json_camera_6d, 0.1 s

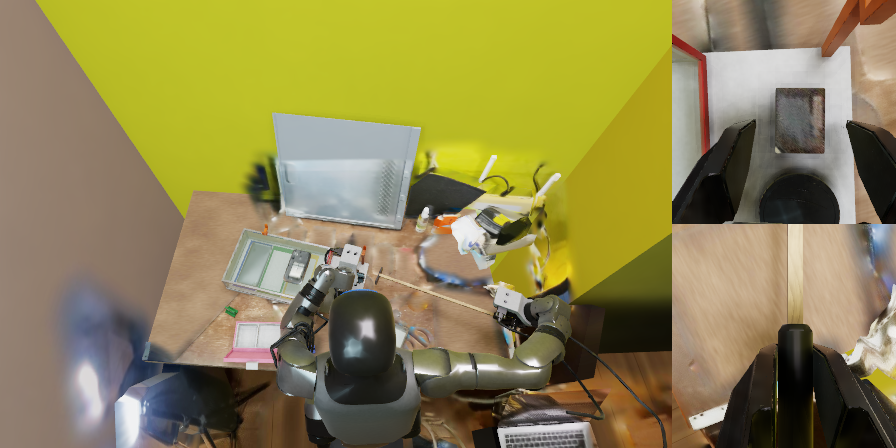R 431 245 1054, -36 31 88, 41 -79 45, 18. L 43 148 1192, 17 3 99, 96 24 -17, 57. Camera 1156, -2 -50 -87
{"right": {"position": [0.431, 0.245, 1.054], "rotation": [-0.836, -0.527, -0.155, 0.414, -0.789, 0.453], "gripper": 0.018}, "left": {"position": [0.043, 0.148, 1.192], "rotation": [0.245, -0.969, -0.007, 0.955, 0.243, -0.170], "gripper": 0.057}}

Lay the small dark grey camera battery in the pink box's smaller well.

{"right": {"position": [0.431, 0.245, 1.054], "rotation": [-0.835, -0.527, -0.155, 0.414, -0.789, 0.453], "gripper": 0.000}, "left": {"position": [0.044, 0.150, 1.197], "rotation": [0.245, -0.969, -0.009, 0.955, 0.243, -0.168], "gripper": 0.058}}
